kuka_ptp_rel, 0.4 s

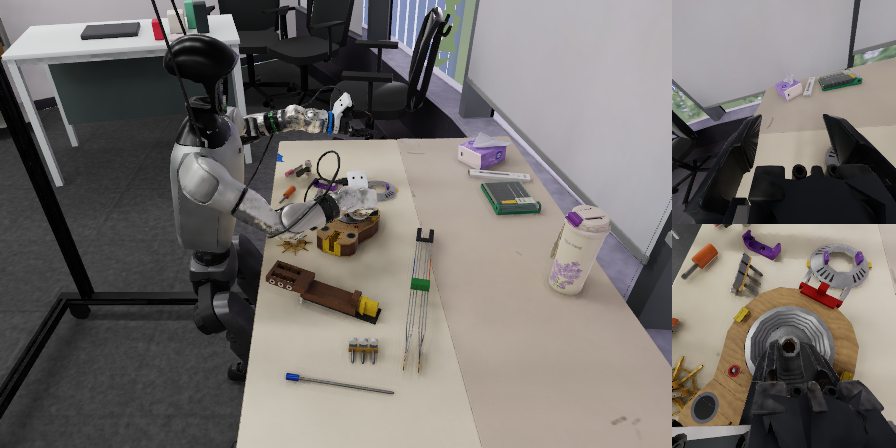R joints -65 -14 41 36 4 24 68, 315 72 43, -12 70 -70, 99 12 -5, 23. L joints -11 58 10 -11 -43 29 12, 373 334 177, 97 20 -14, 16 -94 -29, 69. Camera 257 -963 768, 1 81 -59, 100 -2 0

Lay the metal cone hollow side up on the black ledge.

R: PTP_REL {A1 0.80, A2 0.45, A3 0.15, A4 1.32, A5 -0.05, A6 -1.56, A7 -0.52}
R: GRIP(7.0)
L: GRIP(68.2)
